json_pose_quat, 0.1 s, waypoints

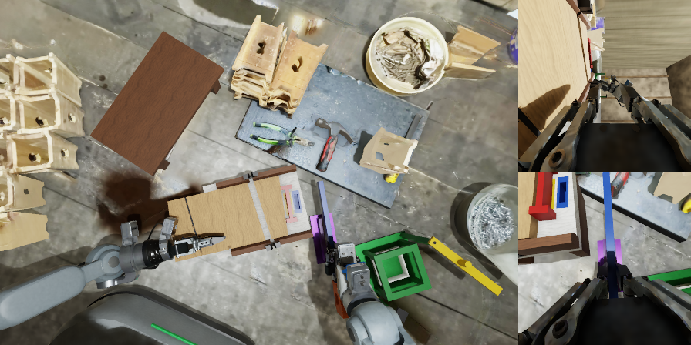R 396 -276 98, 37 24 -90, 54 -84 0, 14. L 296 13 198, 58 -81 0, 0 0 100, 35. Camera 423 -39 1003, 8 4 -100, 41 -91 0
{"right": {"position": [0.396, -0.276, 0.098], "rotation": [0.063, -0.934, -0.276, -0.215], "gripper": 0.014}, "left": {"position": [0.296, 0.013, 0.198], "rotation": [0.672, 0.674, 0.217, 0.217], "gripper": 0.035}}

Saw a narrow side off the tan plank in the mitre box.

{"right": {"position": [0.394, -0.278, 0.087], "rotation": [0.062, -0.935, -0.275, -0.213], "gripper": 0.000}, "left": {"rotation": [0.671, 0.674, 0.219, 0.217], "gripper": 0.036}}
